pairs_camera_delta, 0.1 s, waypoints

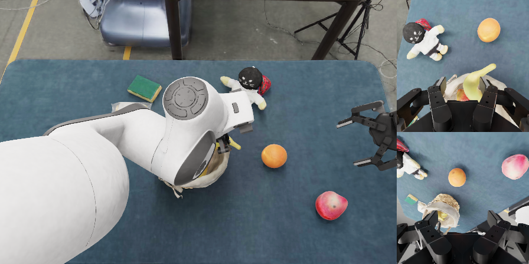R 349 28 644, -60 33 73, 36 92 -12, 85. L 64 -5 725, 25 14 96, 23 95 -20, 58. Camera 859, -1 -41 -91

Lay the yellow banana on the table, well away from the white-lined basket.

R: position x=-4 y=-26 z=-5 rotation rx=-3.7 ry=-0.7 rz=+4.6 grip=+1 | L: position x=-7 y=+24 z=+40 rotation rx=+1.2 ry=+1.2 rz=-0.8
